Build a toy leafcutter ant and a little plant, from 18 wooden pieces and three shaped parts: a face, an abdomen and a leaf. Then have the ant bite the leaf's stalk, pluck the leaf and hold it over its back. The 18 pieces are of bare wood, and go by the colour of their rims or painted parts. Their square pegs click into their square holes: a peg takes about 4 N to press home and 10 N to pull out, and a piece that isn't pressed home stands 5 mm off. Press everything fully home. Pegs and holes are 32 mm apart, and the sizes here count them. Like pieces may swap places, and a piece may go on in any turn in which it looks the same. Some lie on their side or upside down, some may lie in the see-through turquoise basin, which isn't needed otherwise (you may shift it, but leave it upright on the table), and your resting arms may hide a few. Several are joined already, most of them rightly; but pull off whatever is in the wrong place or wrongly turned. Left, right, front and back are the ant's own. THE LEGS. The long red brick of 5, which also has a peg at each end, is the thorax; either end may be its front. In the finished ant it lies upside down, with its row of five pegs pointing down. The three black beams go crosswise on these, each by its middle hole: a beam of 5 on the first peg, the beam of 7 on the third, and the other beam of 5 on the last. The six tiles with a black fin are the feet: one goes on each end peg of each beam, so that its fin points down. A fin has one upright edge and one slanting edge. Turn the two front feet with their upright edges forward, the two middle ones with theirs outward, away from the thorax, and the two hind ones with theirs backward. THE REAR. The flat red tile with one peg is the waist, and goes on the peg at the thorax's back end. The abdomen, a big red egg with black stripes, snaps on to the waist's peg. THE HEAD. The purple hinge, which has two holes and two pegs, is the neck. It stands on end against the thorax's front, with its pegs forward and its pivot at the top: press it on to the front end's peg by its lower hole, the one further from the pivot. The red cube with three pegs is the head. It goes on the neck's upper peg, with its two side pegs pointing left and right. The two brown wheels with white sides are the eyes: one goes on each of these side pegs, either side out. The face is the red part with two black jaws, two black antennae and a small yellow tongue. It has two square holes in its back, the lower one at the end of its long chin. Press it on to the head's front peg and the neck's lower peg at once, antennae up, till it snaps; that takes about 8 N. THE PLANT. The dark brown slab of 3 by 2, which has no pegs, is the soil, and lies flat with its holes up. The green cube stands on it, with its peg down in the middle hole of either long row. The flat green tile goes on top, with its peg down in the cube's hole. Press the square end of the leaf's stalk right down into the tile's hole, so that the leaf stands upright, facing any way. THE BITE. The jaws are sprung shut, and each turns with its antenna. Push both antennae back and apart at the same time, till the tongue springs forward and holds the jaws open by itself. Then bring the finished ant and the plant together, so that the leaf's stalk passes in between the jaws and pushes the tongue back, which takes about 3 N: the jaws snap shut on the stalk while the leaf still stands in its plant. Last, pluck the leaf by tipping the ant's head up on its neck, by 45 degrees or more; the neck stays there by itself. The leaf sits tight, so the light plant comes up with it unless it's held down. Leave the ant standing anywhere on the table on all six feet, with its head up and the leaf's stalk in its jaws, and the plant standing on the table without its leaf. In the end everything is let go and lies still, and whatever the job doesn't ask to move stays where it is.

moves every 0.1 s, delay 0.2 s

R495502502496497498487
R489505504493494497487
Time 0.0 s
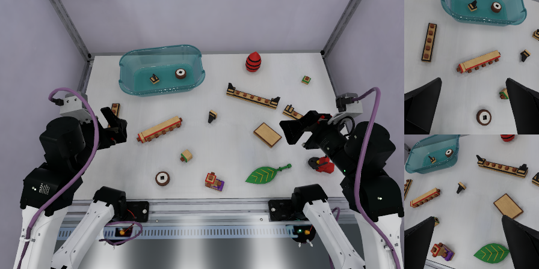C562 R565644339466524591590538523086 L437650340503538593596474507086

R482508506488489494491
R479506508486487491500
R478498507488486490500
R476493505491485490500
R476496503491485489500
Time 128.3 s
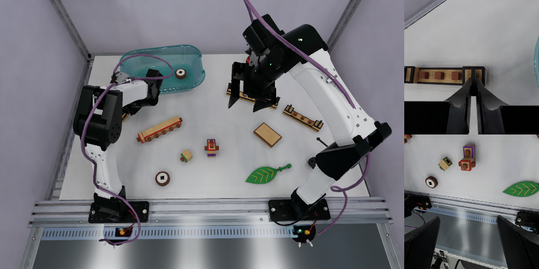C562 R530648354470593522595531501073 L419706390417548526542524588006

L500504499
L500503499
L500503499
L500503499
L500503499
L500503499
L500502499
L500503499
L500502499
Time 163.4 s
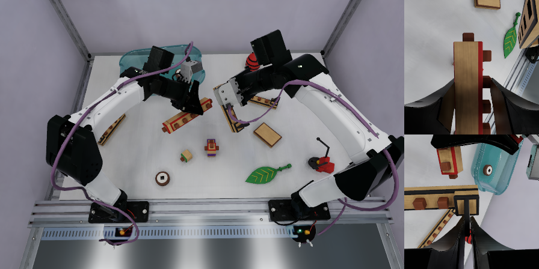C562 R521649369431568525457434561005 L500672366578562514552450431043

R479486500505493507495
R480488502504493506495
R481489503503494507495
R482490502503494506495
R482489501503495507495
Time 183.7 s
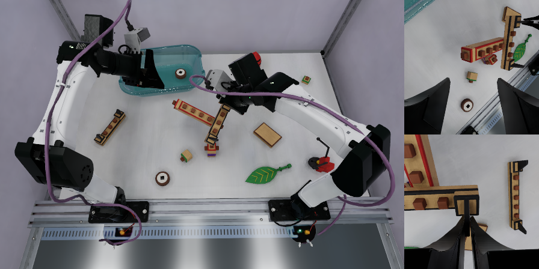C562 R526673370460581544547477585005 L468647374566564539574455450063

R514522505486527499495
R514523503486527499495
R515522503486527499495
R515522503487528498495
R515521503488528498495
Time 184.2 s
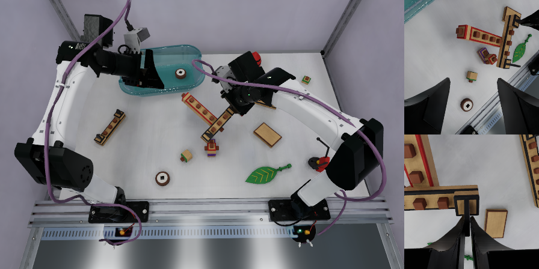C562 R530678369470587539572494569005 L468647373565565539574455451063

R514521503488528497495
R515521502488528497495
R516520503488528497495
R516520502489528496495
R516520502489528496495
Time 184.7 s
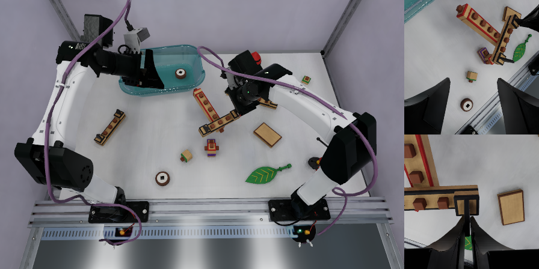C562 R533681368480592534590503544005 L468647373565565539574455451063

R516519502490528495495
R518526499489528494495
R520533497488528493495
R517538497490521492495
R515541498492515492495
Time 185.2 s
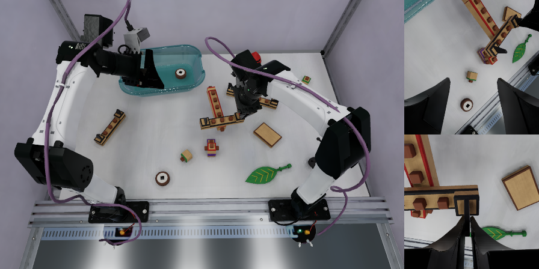C562 R536684368489595529598507516005 L468647373565565539574455451063

R513542497494508492495
R511541498495505493495
R510536502497503493495
R509532504499503494495
R509531504499502494495
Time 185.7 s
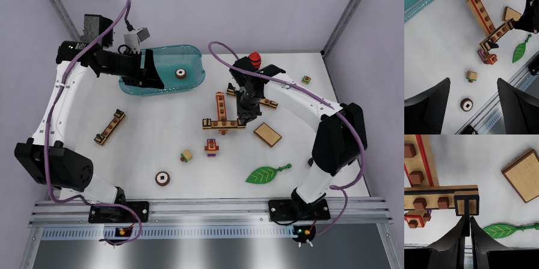C562 R538692367493597524600506505005 L468647373565565539574455451063

R510531503498502493495
R511530502498502493495
R511530502498502493495
R511528501498502493495
R511525501498501493495
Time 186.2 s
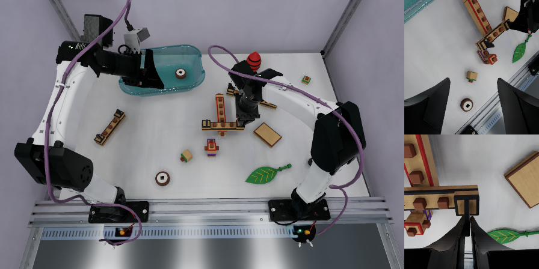C562 R537695367493597525600506504005 L468647373565565539574455451063

R511522502498501493495
R511522501498501493495
R512522500497501493495
R512522500497501493495
R512522499497501493495
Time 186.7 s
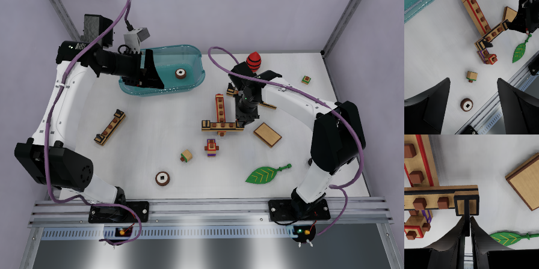C562 R538696368493596526600506503005 L468647373565565539574455451063

R512522499497501492495
R512522499497501492495
R512522499497501492495
R512522499497501493495
R512522499497501493495
R510519498497501493495
R509514499498500494495
R508512500499500495495
R507512500499500496495
R507512500499500496495
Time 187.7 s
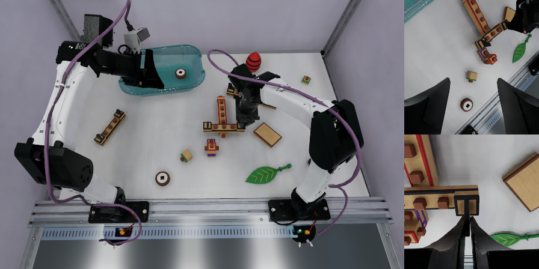C562 R539699368495597524600504502005 L468647373565565539574455451063

R507512499498500495495
R507512499498500495495
R508512499498500495495
R508512499498500495495
R507512499498500495495
R507512499498500495495
R508512499498500495495
R507511499498500496495
R507511499498500496495
R507511499498500496495
R508512499498500495495
R508514499497499495495
R507513499497499496495
R507511499498499496495
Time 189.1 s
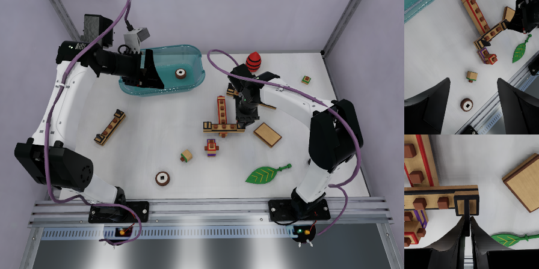C562 R539699368496597524600504502005 L468647373565565539574455451063

R506508499498499497495
R506507498499499497495
R506507498499499497495
R506507498499499497495
R505507498499499497495
R505507499499499497495
R505506499499499497495
R505506500499499497495
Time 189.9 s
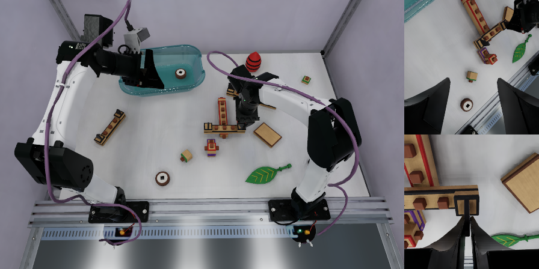C562 R539701368497597523600503502005 L468647373565565539574455451063

R505506499499499497495
R504506499499499497495
R504506499499499497495
R504506499499499497495
R504506499499499497495
R504506499499499497495
R504505499
R503504499
R502503499
R502503499
R502503498
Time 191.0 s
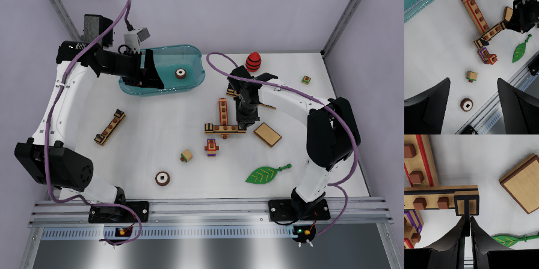C562 R540701368499597523600501502005 L468647373565565539574455451063

R502503498
R502503498
R502503498
R502503498
R502503498499499499521
R502503498499499499521
R502502498499500499519
R502502498
R502502497
R502502497
R502502497
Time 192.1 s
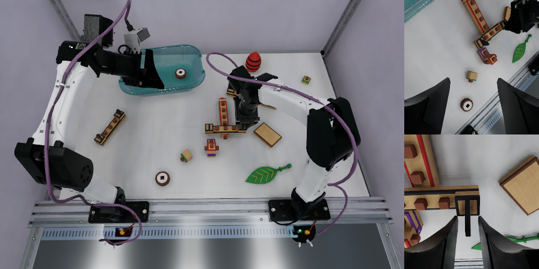C562 R540702368499597523600501502025 L468647373565565539574455451063

R501478495500500500500
R499455494502500501500
R502446498501494502507
R503440505501488504507
R509456511500481504514
R512476513497476504509
R514493516496472504516
R511503520495469504510
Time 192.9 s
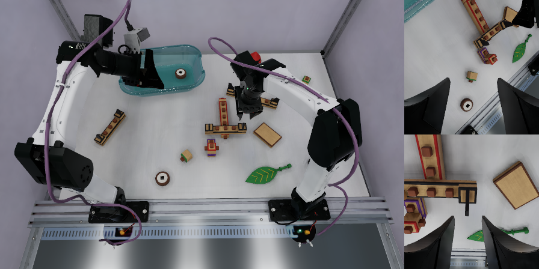C562 R542688373494597525599502513040 L468647373565565539574455451063

R509507525496468505509
R508506528498467507500
R508502529501467508500
R509499529504467509500
R509497530506467510500
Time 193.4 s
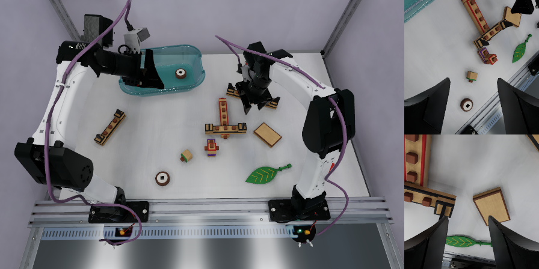C562 R550694384485598516589506546051 L468647373565565539574455451063

R509497531508467511500
R509497534509468511500
R509498535511468511500
R509498536512469511500
R509497535514469512500
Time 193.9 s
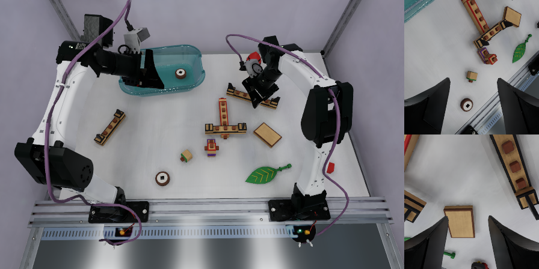C562 R557697394474595514571509570051 L468647373565565539574455451063

R510497535515470512500
R509497533515471511500
R503495526513477510500
R495499519510482509500
R488502513507487508500
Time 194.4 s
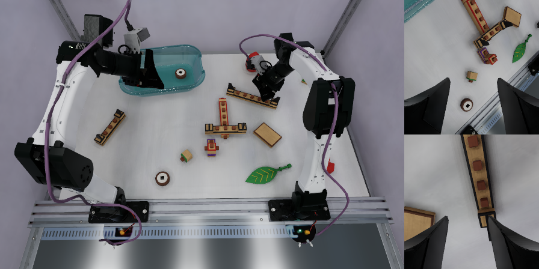C562 R566701404463591515548505588051 L468647373565565539574455451063

R485504511506490508500
R486506509505492507500
R487506507503494507500
R488507504502495507500
R488508502501495507500
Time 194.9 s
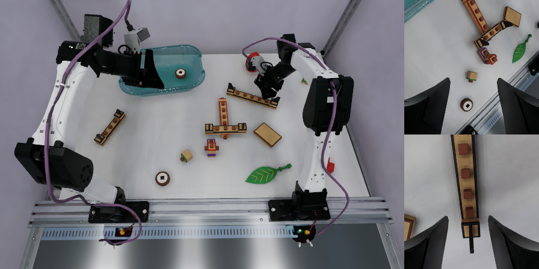C562 R565704408459590518538500592051 L468647373565565539574455451063

R489508501500495507500
R489508500500495507500
R490505500500496506500
R490502499500497506500
R490500498500498506500
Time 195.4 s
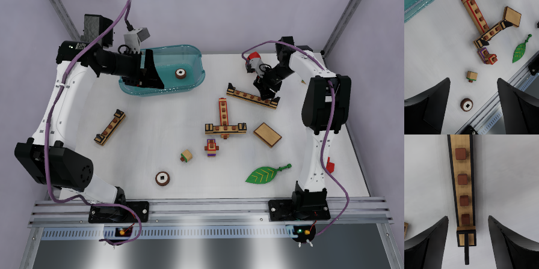C562 R565707410458589517536499593051 L468647373565565539574455451063

R490499498499498506500
R490499497499498506500
R490497497499498506500
R490497497499498506500
R490497497499498506500
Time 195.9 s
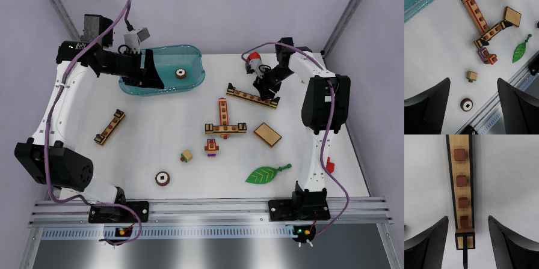C562 R565708410458589518535498594051 L468647373565565539574455451063

R490497497499498506500
R490497497499498506500
R491498497499498506500
R494498498499498504500
R496499498
R498499498
R499500498
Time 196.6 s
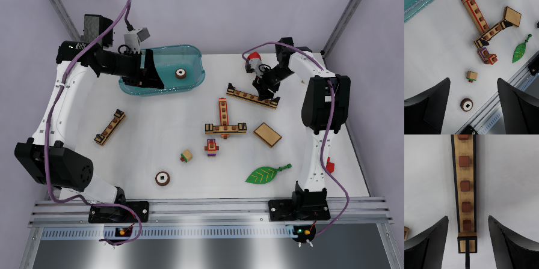C562 R563707410453587517534500594051 L468647373565565539574455451063

R499500498
hold
R499500498
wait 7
R500498501
R500498501
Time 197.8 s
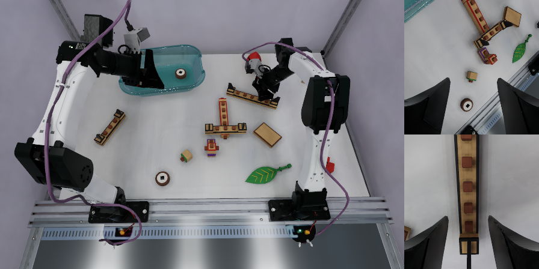C562 R562708409453587515533502594051 L468647373565565539574455451063

R500498502
R500497502
R498506503
R496513504
R494518504
R494519504
R495518503
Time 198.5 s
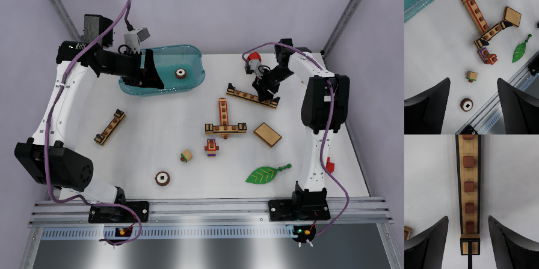C562 R562710409453587515533502594051 L468647373565565539574455451063

R495515504
R494513504502502500500
R493513503
R493513503
R493512503
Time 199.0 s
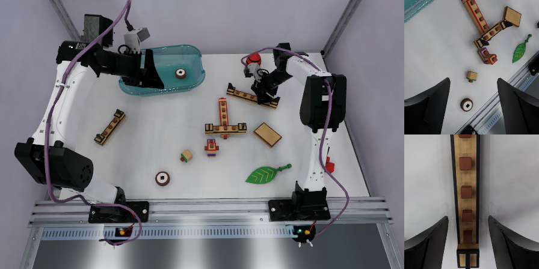C562 R562714409453587515533502594051 L468647373565565539574455451063

R494512503
R495510502
R496507501
R496505501
R497504500
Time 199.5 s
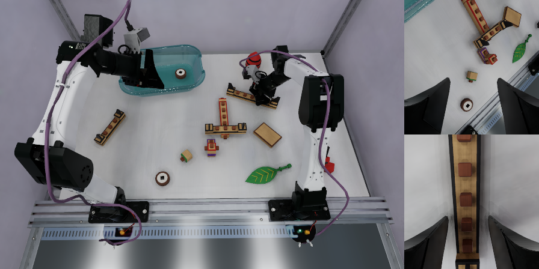C562 R561717410453587516533501594051 L468647373565565539574455451063

R497504500
R497504500
R497504500
R497504500
R497504500
R497504500
R498502500
hold
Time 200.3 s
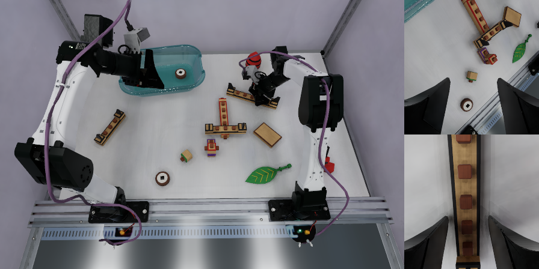C562 R560718410452586516534501594051 L468647373565565539574455451063

hold
hold
R501501499
R501501499
R501501499499500499466
R501501499499500499466
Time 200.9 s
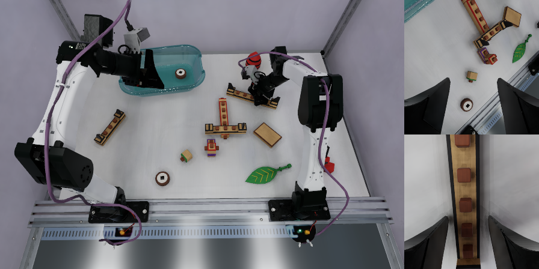C562 R560718410452586517535501594051 L468647373565565539574455451063

R501501498499500498475
R501501498499500498487
R501501498499500499487
R501501498499500499487
R501489499500500499490
R501476500501500499490
R501464502502500499490
R501453503503500499490
R492440497503496501490
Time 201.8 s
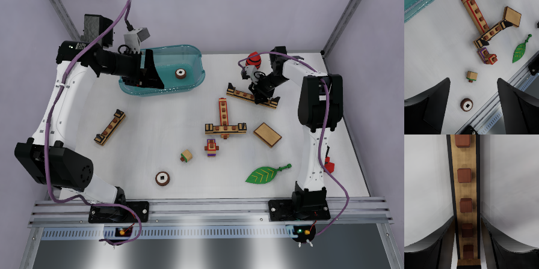C562 R560718410452586516535502594031 L468647373565565539574455451063

R483431493503493504490
R471436484501488507490
R462444477500485511490
R466455478500485511490
R465464474498484513490
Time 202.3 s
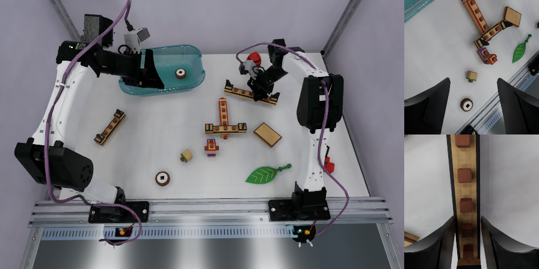C562 R554707406449586509529507596031 L468647373565565539574455451063

R465466474498484514490
R469467479500486514490
R466467477500485515490
R466468477499486516490
R467469476499487515490
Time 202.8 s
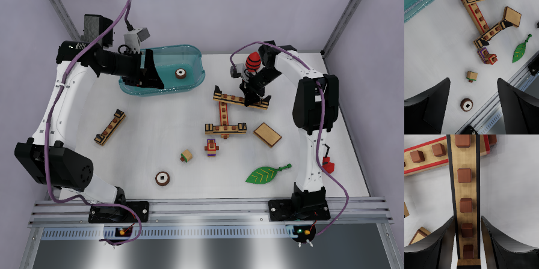C562 R542704396439579492511518598031 L468647373565565539574455451063

R476471482500490513490
R482480486501493510490
R487487489501495509490
R489492489501496507490
R489492492502496507490
